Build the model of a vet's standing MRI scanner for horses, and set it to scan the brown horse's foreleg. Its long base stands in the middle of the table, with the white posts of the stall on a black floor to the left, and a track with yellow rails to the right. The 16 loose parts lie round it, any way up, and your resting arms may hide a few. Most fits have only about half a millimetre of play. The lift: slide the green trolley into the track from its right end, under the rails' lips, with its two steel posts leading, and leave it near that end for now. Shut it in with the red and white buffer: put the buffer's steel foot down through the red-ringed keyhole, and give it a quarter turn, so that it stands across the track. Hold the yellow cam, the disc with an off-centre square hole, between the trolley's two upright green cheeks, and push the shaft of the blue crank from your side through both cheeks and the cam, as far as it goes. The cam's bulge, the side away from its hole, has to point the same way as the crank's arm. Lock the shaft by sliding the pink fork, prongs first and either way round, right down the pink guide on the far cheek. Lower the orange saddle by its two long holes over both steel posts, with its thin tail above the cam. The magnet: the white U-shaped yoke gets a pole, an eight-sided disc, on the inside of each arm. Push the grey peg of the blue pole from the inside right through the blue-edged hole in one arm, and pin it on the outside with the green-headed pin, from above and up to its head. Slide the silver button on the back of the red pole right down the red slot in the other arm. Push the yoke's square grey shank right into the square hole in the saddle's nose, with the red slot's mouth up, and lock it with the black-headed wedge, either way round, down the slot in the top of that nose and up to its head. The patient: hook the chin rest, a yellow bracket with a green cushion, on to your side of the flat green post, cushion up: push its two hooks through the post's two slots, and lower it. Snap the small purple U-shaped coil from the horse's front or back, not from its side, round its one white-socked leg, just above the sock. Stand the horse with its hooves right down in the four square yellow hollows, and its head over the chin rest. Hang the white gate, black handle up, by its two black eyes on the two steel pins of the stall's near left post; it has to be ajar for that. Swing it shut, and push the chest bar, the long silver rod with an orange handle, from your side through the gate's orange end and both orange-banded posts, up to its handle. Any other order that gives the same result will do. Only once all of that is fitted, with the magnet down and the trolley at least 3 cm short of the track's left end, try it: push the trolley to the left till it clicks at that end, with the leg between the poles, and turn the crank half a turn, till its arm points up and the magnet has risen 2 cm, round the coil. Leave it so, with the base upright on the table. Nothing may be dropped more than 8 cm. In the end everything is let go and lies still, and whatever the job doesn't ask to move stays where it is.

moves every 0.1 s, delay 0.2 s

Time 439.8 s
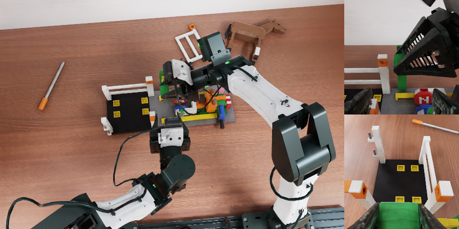C571 R495689335414551488487500599034 L500683316489514598599502511052

R504500504
R504500504
R503500503
R502500503
R502500503
R502500502
R502501502
R502501501
hold
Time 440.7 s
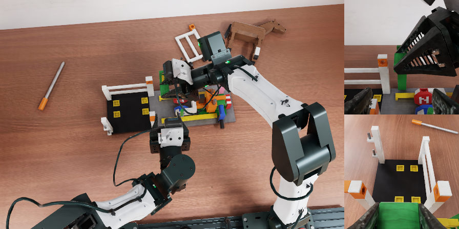C571 R495689335414550489487500599034 L500683316489514598599502511052

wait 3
R500501500
hold
R500501502
R499501505
R499500508
R499499509501500501490
R499499506
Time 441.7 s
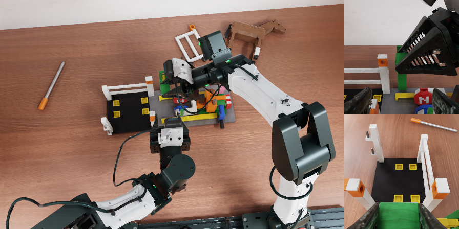C571 R496689336415551489488501599034 L500683316489514598599502511052

R499499505
R499499504
R499499504
R500500504
R500500504
R500500503
R500500502
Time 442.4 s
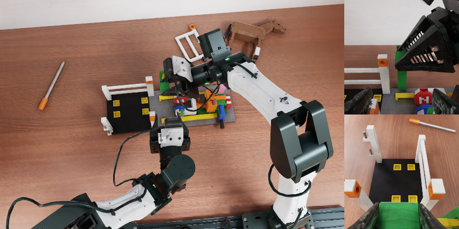C571 R495689337415551489488501599034 L500683316489514598599502511052

hold
hold
hold
hold
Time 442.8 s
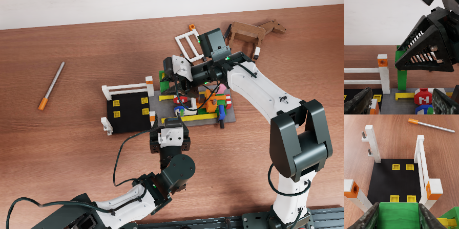C571 R495689338414551490488500599034 L500683316489514598599502511052

R500500502
R499500504
R499500505
R500499504
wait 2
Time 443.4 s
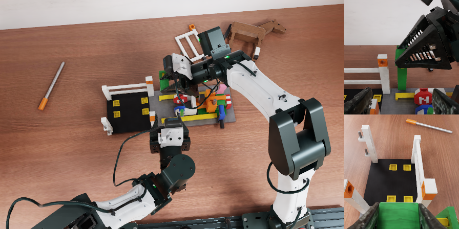C571 R495689339414550490488500599034 L500683316489514598599502511052

hold
hold
R500502501
R500504500500500500490
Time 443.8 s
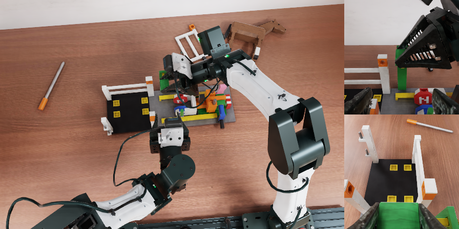C571 R495689339414550489488501599034 L500683316489514598599502511052

R500506500
R500508501
R500507501
R500507500
R500507500
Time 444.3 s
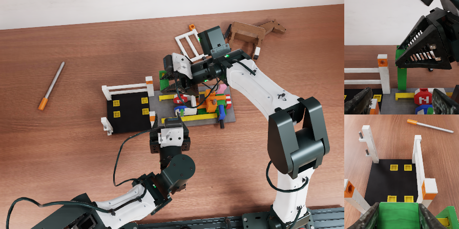C571 R495689339414550489488501599034 L500683316489514598599502511052

R500507500
R500507500
R500507500
R500507500
R500507500
R500507500
R500507500
R500507500
R500507500
R500507500
R500508501501500500490
R501508502
R502507501500500501490
R503507501498500502490
R502506500497500500490
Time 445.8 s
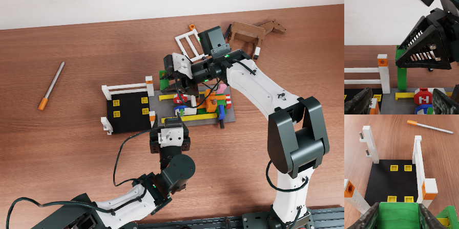C571 R495689340414549489488501599034 L500683316489514598599502511052

R502506499496500498490
R499506498497500496490
R496507497498500495490
R496507497500500494490
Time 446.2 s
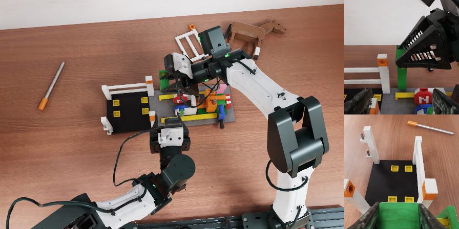C571 R495689340413549488487502599034 L500683316489514598599502511052

R495507497502500494490
R496507499504501495490
R497506500505501497490
R498506500504500499490
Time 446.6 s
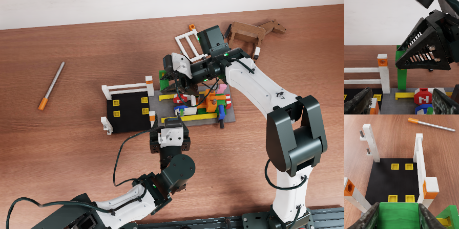C571 R495690340415550488487502599034 L500683316489514598599502511052

R499505499504500501490
R502504499502501501490
R504503499500501501490
R502503496498501498490
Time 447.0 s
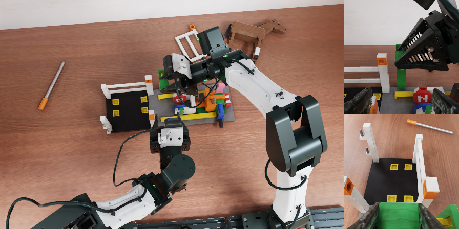C571 R495690340413549489487499599034 L500683316489514598599502511052

R499504494498500496490
R499503495498500496490
R499503495498500497490
R499503495498500497490
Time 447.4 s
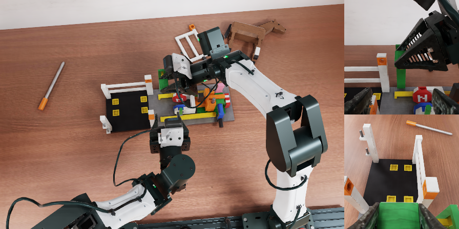C571 R495691340413548489487499599034 L500683316489514598599502511052

R499503495498500497490
R499503495498500497490
R499503496498501497490
R500502497
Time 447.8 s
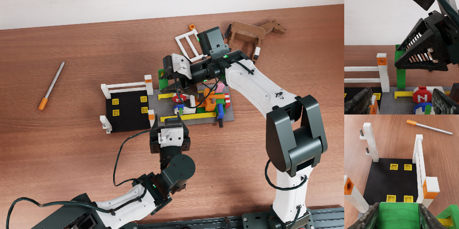C571 R495691340414549489487499599034 L500683316489514598599502511052

R501502497
R501502498
R501501498
R501502498
R501501498
R501501498
R501501498
R501502498
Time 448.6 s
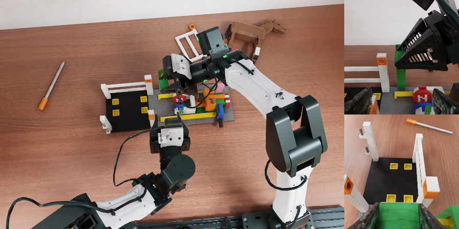C571 R494691340414550489487498599034 L500683316489514598599502511052

R501501498
R501501498
R501501498499500500514
R501501498499500500512
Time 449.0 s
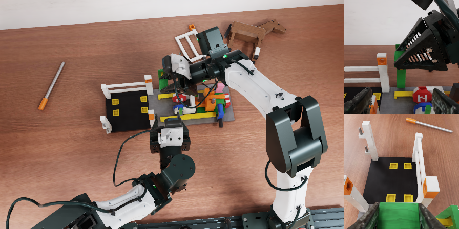C571 R494691340414550490487499599034 L500683316489514598599502511052

R501501499499499501508
hold
hold
hold
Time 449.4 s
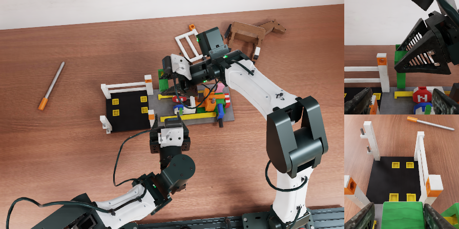C571 R495691340415551489488501599044 L500683316489514598599502511052

hold
hold
hold
hold
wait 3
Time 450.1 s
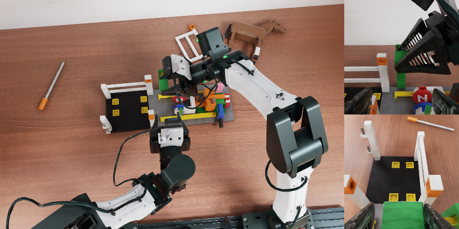C571 R495691339415551489487500599044 L500683316489514598599502511052

hold
R508490501
R517480502501500500500
R523474506501501500500
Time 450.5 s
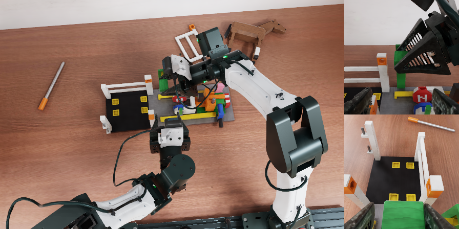C571 R495691339415551488487501599044 L500683316489514598599502511052

R526469507501502500500
R524475515499508498495
R519482523499512496495
R516487528498516493500
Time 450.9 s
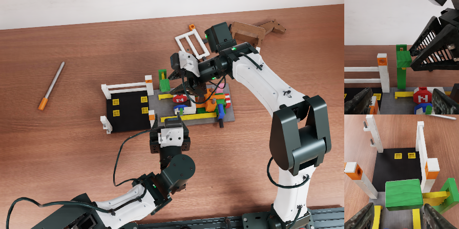C571 R502690340417555487490508599044 L500683316489514598599502511052

R518492530495518491500
R521497530493520490500
R524500531492522490500
R525499530492523490500
